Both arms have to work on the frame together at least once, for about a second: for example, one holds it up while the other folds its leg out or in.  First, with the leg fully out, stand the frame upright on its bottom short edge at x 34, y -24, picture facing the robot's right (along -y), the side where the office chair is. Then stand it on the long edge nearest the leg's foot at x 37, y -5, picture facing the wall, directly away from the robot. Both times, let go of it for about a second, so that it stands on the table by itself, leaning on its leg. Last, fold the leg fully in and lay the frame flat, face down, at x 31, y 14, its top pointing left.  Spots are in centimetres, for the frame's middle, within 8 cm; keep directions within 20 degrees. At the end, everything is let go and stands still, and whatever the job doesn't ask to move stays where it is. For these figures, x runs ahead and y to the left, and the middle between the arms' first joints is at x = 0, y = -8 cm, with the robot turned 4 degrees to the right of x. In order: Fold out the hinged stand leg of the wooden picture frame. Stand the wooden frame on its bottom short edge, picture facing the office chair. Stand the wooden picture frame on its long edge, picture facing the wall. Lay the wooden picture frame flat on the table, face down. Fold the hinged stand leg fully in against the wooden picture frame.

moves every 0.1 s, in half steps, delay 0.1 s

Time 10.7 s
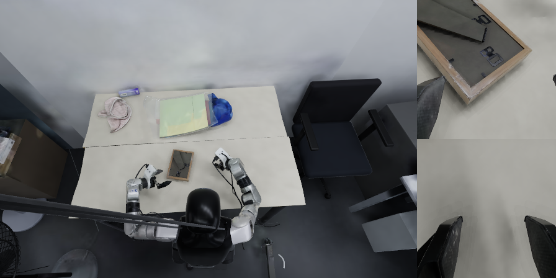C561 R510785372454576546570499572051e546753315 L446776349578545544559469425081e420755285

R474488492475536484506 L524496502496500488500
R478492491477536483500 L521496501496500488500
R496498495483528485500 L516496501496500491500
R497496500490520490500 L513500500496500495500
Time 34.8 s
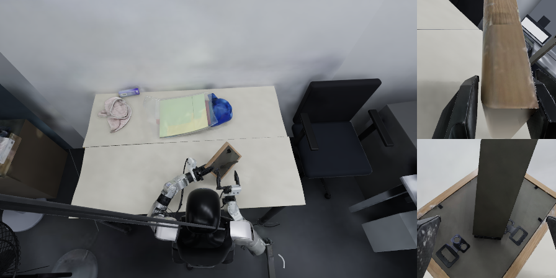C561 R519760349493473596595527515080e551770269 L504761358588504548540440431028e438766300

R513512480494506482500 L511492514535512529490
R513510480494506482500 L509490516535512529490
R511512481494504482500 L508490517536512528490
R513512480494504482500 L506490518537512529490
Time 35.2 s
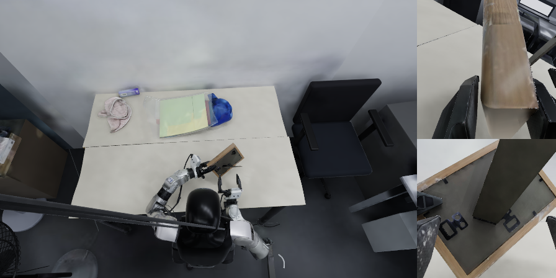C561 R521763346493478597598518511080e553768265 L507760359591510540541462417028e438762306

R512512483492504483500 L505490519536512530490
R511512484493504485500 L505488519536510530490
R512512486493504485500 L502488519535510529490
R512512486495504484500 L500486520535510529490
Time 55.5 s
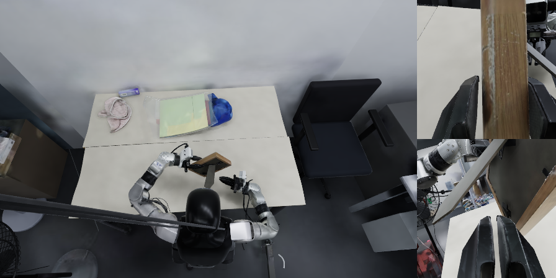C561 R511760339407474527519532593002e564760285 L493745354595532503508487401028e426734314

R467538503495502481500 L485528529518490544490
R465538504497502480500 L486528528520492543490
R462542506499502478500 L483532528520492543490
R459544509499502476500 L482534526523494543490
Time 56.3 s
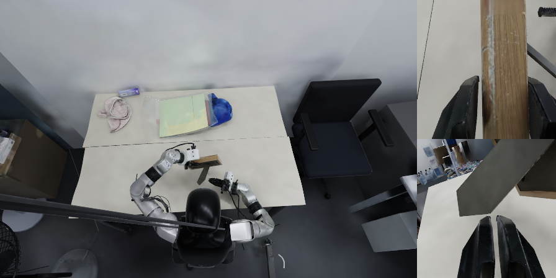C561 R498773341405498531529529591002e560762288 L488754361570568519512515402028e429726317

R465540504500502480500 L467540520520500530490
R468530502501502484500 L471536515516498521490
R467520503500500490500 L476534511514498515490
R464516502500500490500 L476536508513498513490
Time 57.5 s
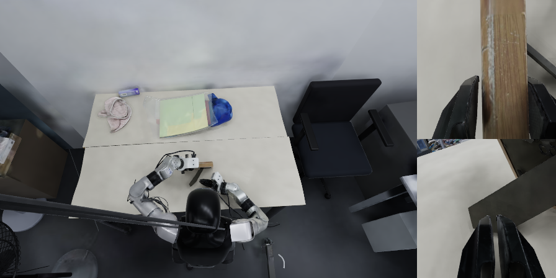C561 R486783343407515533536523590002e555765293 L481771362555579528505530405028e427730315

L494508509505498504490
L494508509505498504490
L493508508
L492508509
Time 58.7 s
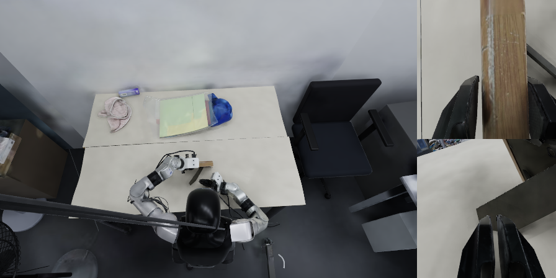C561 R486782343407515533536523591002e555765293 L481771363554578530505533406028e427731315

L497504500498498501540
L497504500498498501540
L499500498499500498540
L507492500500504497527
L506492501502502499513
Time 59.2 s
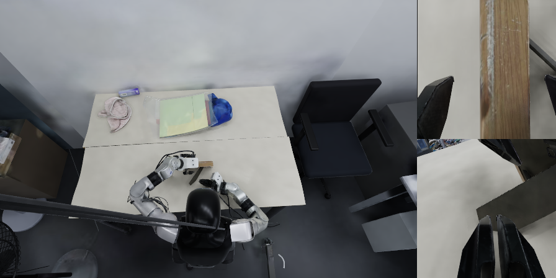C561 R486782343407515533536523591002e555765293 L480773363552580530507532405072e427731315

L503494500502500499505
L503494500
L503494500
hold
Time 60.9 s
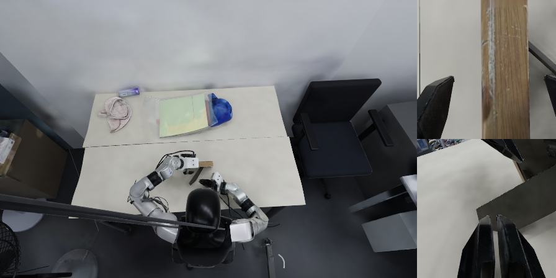C561 R486782343407515533536523591002e555765293 L480772363553579531506532406058e427731315

L500500500500500500460
L500500500500500500464
L500500500500500500473
L500500500500500500473
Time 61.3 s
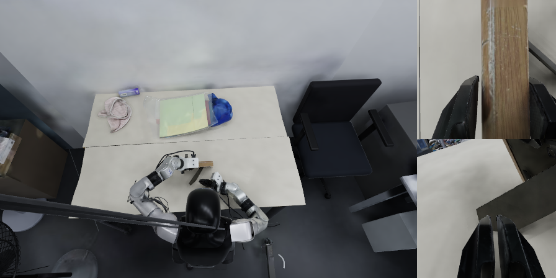C561 R486782343407515533536523591002e555765293 L480772363553579531506532406028e427731315

L500500500500500500473
R492500503 L500494500
R483500508 L500486500
R473502513 L504470502501498494490
R469508516500502500500 L511456504501496489490
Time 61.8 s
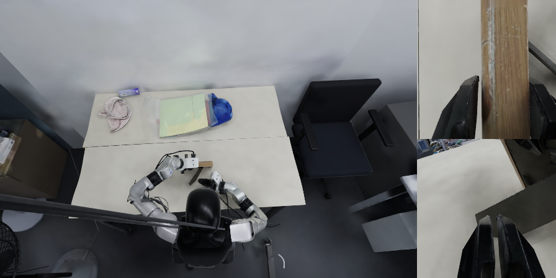C561 R484781344406514533535522591002e554765294 L480771363552580530507531405028e427730315

R478506517498506501500 L510452507503492478490
R488504517498508501500 L506456505503488470490
R501498517501508502500 L501464504503486465490
R504494515502508503500 L501466502502486463490
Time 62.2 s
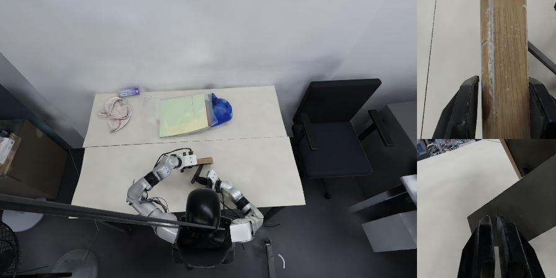C561 R480782346407513535537523590002e550767296 L480766364559573534517530406028e425730313

R508490517501508504500 L501466502504486462490
R507488520502510506500 L500464500505484464490
R507488520499510506500 L500464500506484462490
R507486520500510507500 L500464500506486462490
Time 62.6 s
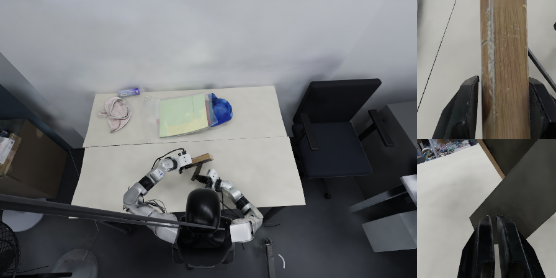C561 R480781348408511539540522589002e550767296 L478763364568561540533524409028e421732308

R510486520499510506500 L500462500505486461490
R507484520502508506500 L498462501505486461490
R509482521501508504500 L498462501507486460490
R507480522502508506500 L497462502508486461490
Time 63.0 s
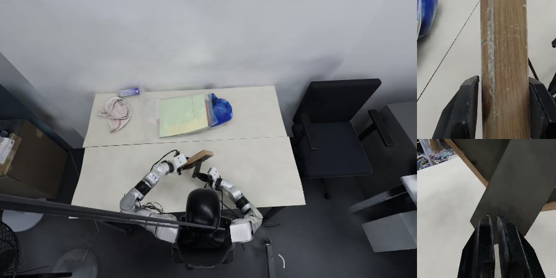C561 R481778351410508543544523587002e549767296 L477760363574547548546516413028e418734303

R507478522500510507500 L496460501508484461490
R505480524499510506500 L496460501506484462490
R505478524501510504500 L494460499505484461490
R503474523502508506500 L494462499505484461490
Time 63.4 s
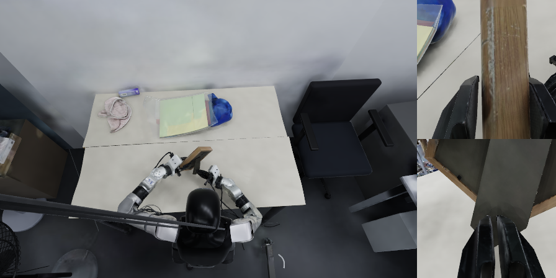C561 R482776354412506547547523585002e549767297 L475757363576533556557507418028e416736299

R500476520502506506500 L494470495507488467490
R498478517501506504500 L497478492508492474490
R500486513 L501482492507496482490
R497492512 L505484496504498489490
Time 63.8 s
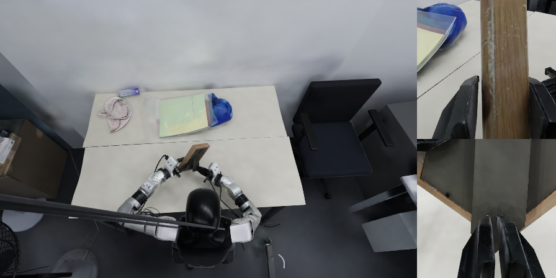C561 R482772358414503551550523584002e548766299 L473755362575519563565497424028e415738295

R493494513 L506486498505500494490
R492498516 L503490498
R492502516 L503490498
R494502512 L503492498
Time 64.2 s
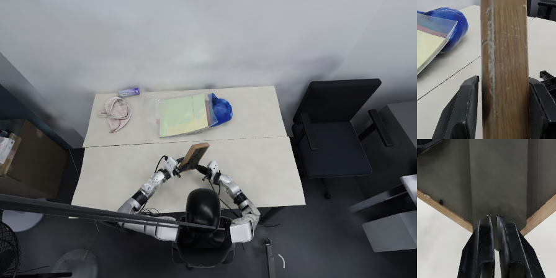C561 R480771360414503551550524583002e547766300 L473754362575516564566496425028e415738294

R498502507 L505492496
R500502503 L506494495
L506494495
L506496495
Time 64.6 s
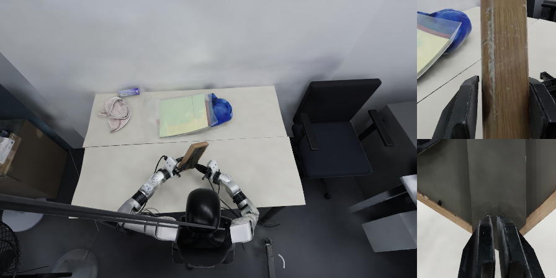C561 R480771360414502551550524583002e546766300 L473754363574515566567497426028e415739294

L506496495
L506496495
L505496496
L505498496
R526502488 L496496501496494491490
R552502473 L485494507492486483490
R563496464 L476494511490478480490
R564484461 L456504518488468481490
R566480462 L450512510487464480490
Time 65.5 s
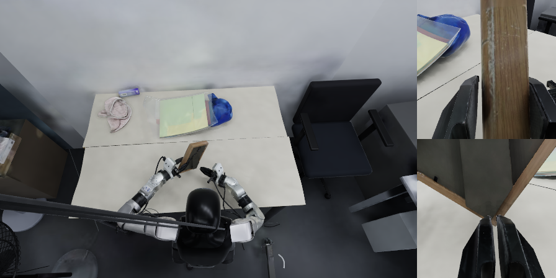C561 R487773357415505552551523583002e551766297 L473752362574510567567489427028e415739293

R554482471 L458510507491470484490
R549476475502500506540 L455508507491468484490
R549474475502500506540 L452510506490466480490
R558474471502500503540 L445516504487460477490
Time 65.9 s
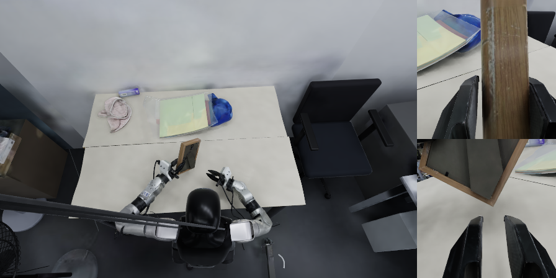C561 R497771351414504551550524583024e559763289 L466753362562506578577475441028e414740289

R557470472502500503540 L447516503486458475490
R557470472502500503535 L448518502486458475490
R556470475502500503519 L450520500486460475490
R556472475502500503506 L453524501487460477490
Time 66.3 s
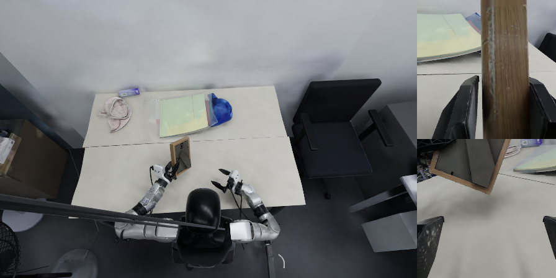C561 R507768345414504551550525583077e565759282 L458755361544503590582458462028e414743284

R558472473 L454526500486460478490
R541478484 L459530499486460478490
R521482494 L462532496486462478490
R508488501 L465534494486462478490
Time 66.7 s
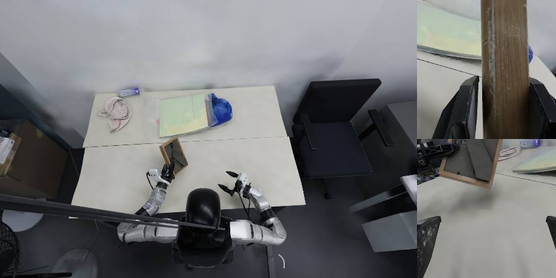C561 R514765341414503550550525583080e569754277 L451757361522502598579442483028e416749281

R506494501 L468538492484464479490
R507496500 L473540491484464479490
R507498500 L474540489486464478490
R506498501 L477540487487464480490
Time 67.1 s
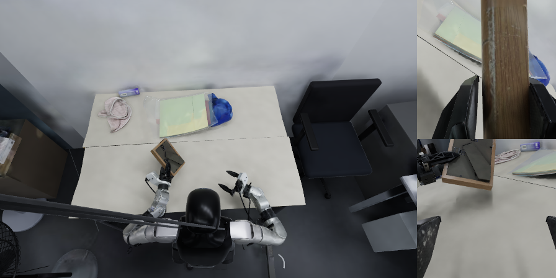C561 R515764341414503551550525583080e569754277 L446761361500506600569428505028e420756279

L479538486487466480490
L482540483487466480490
L484540482487468480490
L487540480488468481490
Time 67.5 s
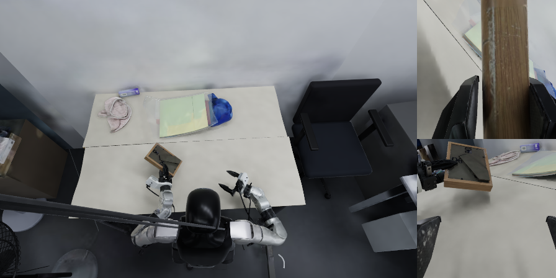C561 R515764341414502551550525583080e569754277 L441766359479512597552418522028e426763278

L487538480488468481490
L490538477489468479490
L492536476489470479490
L491534474490470477490
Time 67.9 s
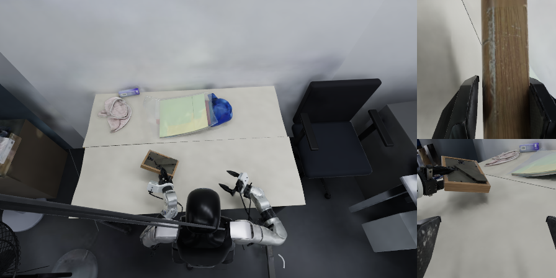C561 R515764341414502551550525583080e569754277 L438771356461521589531411535028e434769278

L491532474491470479490
L492532473490470477490
L494532472490472480490
L500522480491484489490
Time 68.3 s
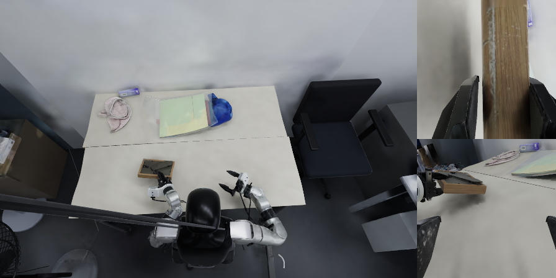C561 R515764341414502551550525583080e569754277 L434775351447532578506409541028e442773278

L506516488492490493490
L510510493492492493490
L515520496492496496490
L513524497492502503490
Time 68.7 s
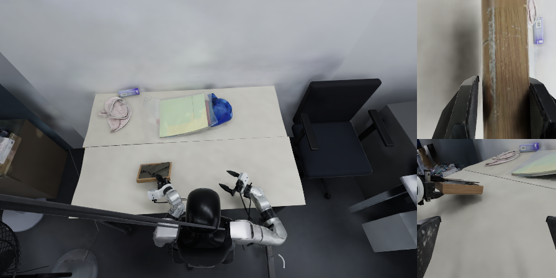C561 R515764341414502551550525583080e569754277 L432777349441538571492409542028e446774278

L516526501492508506490
L518522501491510504490
L523524500491510504490
L524524502492510503490
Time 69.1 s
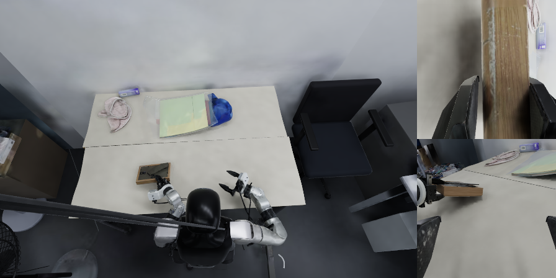C561 R515764341414502551550525583080e569754277 L431779349439538570491409542028e447775278

L524524502492510503490
L524522502492512503490
L523522500492512506490
L524518502491512504490
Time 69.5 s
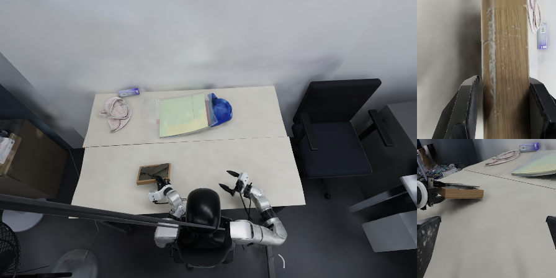C561 R515764341414502551550525583080e569754277 L431781349439538570491409541028e447775278

L522514503492510503490
L524512502492510503490
L524512502492510503490
L524512502492510503490
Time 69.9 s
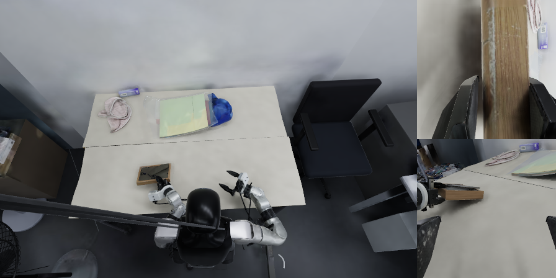C561 R515764341414502551550525583080e569754277 L431782349439537570492409541028e447775278

L524512502492510503490
L521510501492510503490
L513508500494506502490
L506508498494504499490
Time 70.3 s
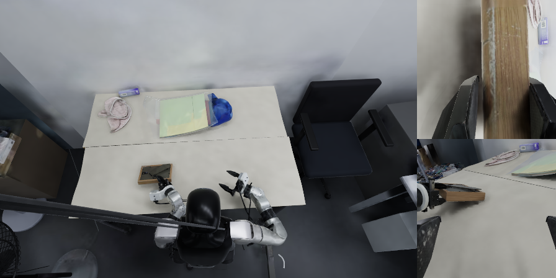C561 R515764341414502551550525583080e569754277 L433782349441537571495410542028e448775277

L503506498
L503506498
L502506499
L502506499
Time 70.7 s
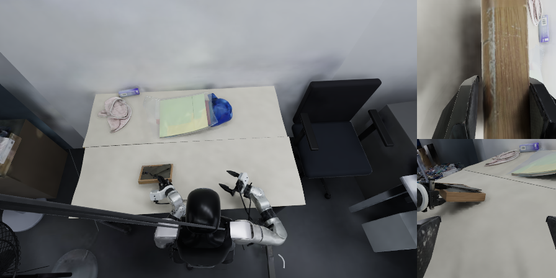C561 R515764341414502551550525583080e569754277 L433782349441537572496410543028e447775277

L502504499
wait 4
L501502502494500499540
L500502503489500499540
L498494507488500501540
L491482512494498505527
